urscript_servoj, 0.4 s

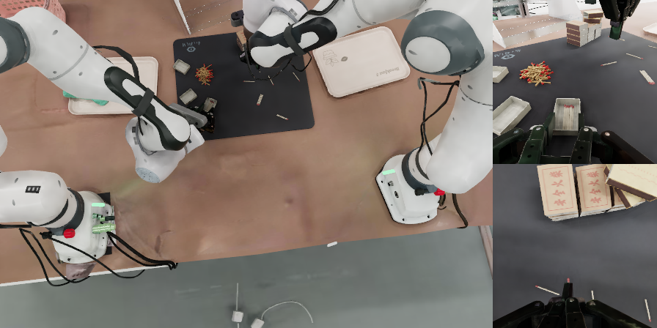R joints 39 28 6 -114 -4 141 35, 431 -90 60, 0 0 -100, 22 -98 0, 1. L joints -4 42 -52 -150 151 109 -147, 307 99 17, 74 -45 -50, -52 -85 0, 32. Camera -163 3 1040, 25 -2 -97, -11 -99 -1
servoj([0.6800, 0.4929, 0.1085, -1.9813, -0.0771, 2.4648, 0.6160]) # right
rq_move(253) # right
servoj([-0.0682, 0.7348, -0.9017, -2.6208, 2.6419, 1.8976, -2.5621]) # left
rq_move(162) # left

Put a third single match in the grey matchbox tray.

servoj([0.9238, 0.6076, 0.0381, -1.7598, -0.0168, 2.3617, 1.3015]) # right
rq_move(255) # right
rq_move(164) # left
